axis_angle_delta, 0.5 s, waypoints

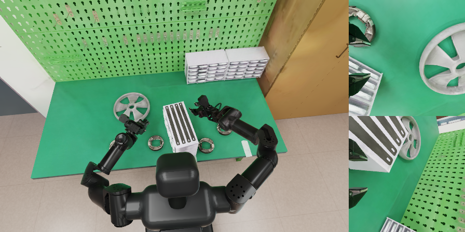R 631 -149 240, 67 54 -51, 66 -75 7, 46. L 546 179 166, 48 -24 -84, 65 -54 53, 45. Camera -119 5 1371, 52 -2 -85, -6 -100 -2

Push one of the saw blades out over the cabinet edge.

right position: 3.3 4.7 2.1; rotation: -0.01 -0.35 -0.94 3.6; gripper: 4.6
left position: 1.5 -0.9 2.7; rotation: 0.61 -0.52 -0.60 16.7; gripper: 4.6
